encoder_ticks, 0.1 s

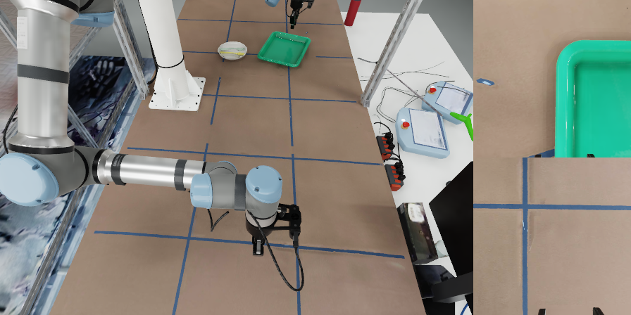R joints 90 -96 93 -87 130 2, 459 -855 197, 0 -8 -100, 0 -100 8, 47. L joints -66 -111 -73 -109 -130 -17, 626 589 95, 0 0 -100, -31 -95 0, 46. Camera 435 -1116 982, -7 58 -81, 100 9 -2
3068,961,3110,1063,3526,2075,47,1303,790,1212,804,565,1855,46

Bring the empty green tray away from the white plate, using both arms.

3068,961,3110,1063,3526,2075,46,1318,783,1246,766,572,1838,46
